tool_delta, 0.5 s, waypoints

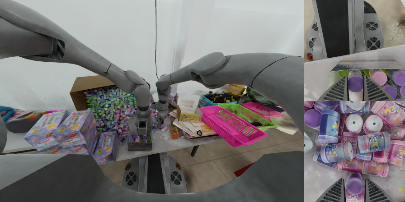R 82 558 541, 0 100 0, 56 0 83, 37. L -44 485 356, -1 100 0, -100 -1 -1, 27. Base. Camera 603, 0 50 86, 100 0 0

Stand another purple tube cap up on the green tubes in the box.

R501500500500500500501 L500501510500500500497 B500500500
